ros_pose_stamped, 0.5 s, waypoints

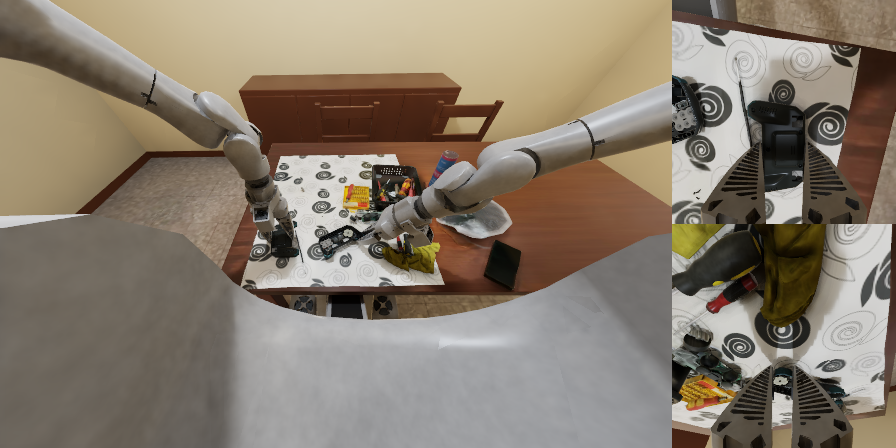R 142 -61 30, 26 48 -84, -88 48 0, 31. L 151 222 17, 0 0 -100, -17 98 0, 66. Base. Head 0 51. Camera -238 25 560, 64 1 -77, 0 -100 -1
right_pose: {position: {x: 0.1418, y: -0.0611, z: 0.0297}, orientation: {x: -0.488, y: 0.825, z: 0.144, w: 0.245}}
right_gripper: {position: 0.0306}
left_pose: {position: {x: 0.1513, y: 0.2222, z: 0.0168}, orientation: {x: 0.087, y: -0.996, z: 0.001, w: 0.002}}
left_gripper: {position: 0.0664}
base: {forward: 0.0000, left: 0.0000, turn_left: 0.000}
head: {pan: 0.000, tilt: 0.888}

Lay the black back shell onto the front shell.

right_pose: {position: {x: 0.1416, y: -0.0607, z: 0.0301}, orientation: {x: -0.488, y: 0.826, z: 0.145, w: 0.243}}
right_gripper: {position: 0.0281}
left_pose: {position: {x: 0.1513, y: 0.2222, z: 0.0418}, orientation: {x: 0.056, y: -0.998, z: 0.004, w: 0.004}}
left_gripper: {position: 0.0615}
base: {forward: -0.0009, left: -0.0007, turn_left: 0.000}
head: {pan: 0.000, tilt: 0.881}
